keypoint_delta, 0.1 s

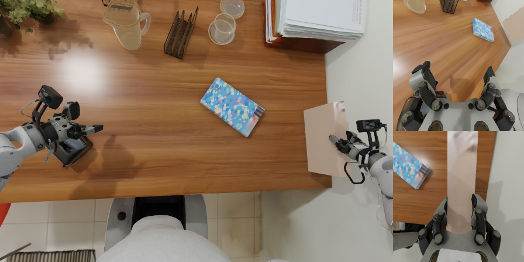R 651 710 48, -9 81 58, 100 5 8, 51. L -220 725 105, 72 52 46, 70 -48 -54, 111. Camera 921, 16 98 9, 99 -16 0

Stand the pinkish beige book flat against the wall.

R537503487554504504473499492 L500500500496502503503498498
